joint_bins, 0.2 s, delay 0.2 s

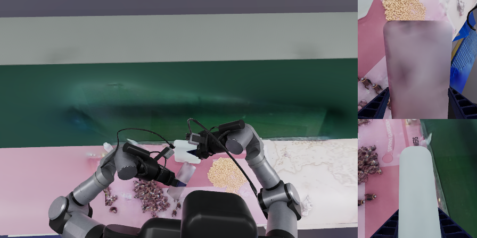R joints -53 -29 24 -94 -71 82 -131, 422 34 201, 8 70 -71, 100 -3 8, 42. L joints -24 55 -14 -129 92 77 66, 263 65 216, 0 -72 -70, -47 -61 63, 76. Camera 44 59 1234, 45 3 -89, 8 -100 1

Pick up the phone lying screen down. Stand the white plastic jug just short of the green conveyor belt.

128 128 128 128 128 128 128 50 128 128 128 128 128 128 128 136
